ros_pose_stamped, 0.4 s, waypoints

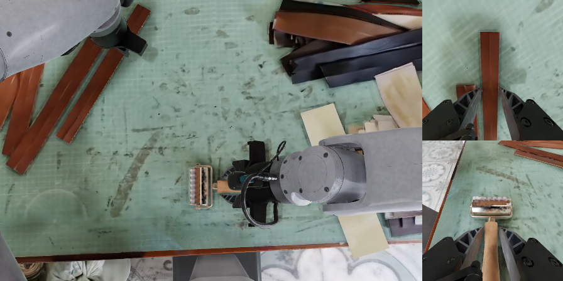R 208 -14 18, 2 60 -80, 100 -4 0, 25. L 472 180 13, -1 0 -100, -52 -85 0, 31. Camera 155 12 909, 15 -1 -99, -4 -100 0
right_pose: {position: {x: 0.2078, y: -0.0138, z: 0.0185}, orientation: {x: -0.686, y: -0.655, z: -0.228, w: 0.221}}
right_gripper: {position: 0.0253}
left_pose: {position: {x: 0.4721, y: 0.1796, z: 0.0132}, orientation: {x: -0.963, y: 0.269, z: 0.003, w: 0.001}}
left_gripper: {position: 0.0314}

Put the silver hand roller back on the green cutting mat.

right_pose: {position: {x: 0.2077, y: -0.0222, z: 0.0268}, orientation: {x: -0.686, y: -0.654, z: -0.231, w: 0.219}}
right_gripper: {position: 0.0515}
left_pose: {position: {x: 0.4710, y: 0.1820, z: 0.0281}, orientation: {x: -0.963, y: 0.269, z: -0.004, w: 0.004}}
left_gripper: {position: 0.0402}
